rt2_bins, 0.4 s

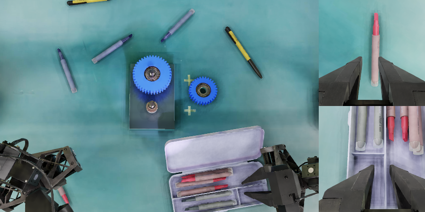R -173 -204 16, -13 67 -73, 98 19 -1, 16. L -168 199 66, -18 -12 -98, -51 86 -1, 16. Camera -160 5 804, 21 -2 -98, 0 -100 2

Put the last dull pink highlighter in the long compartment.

0 128 128 128 128 128 128 191 128 129 125 128 128 128 192
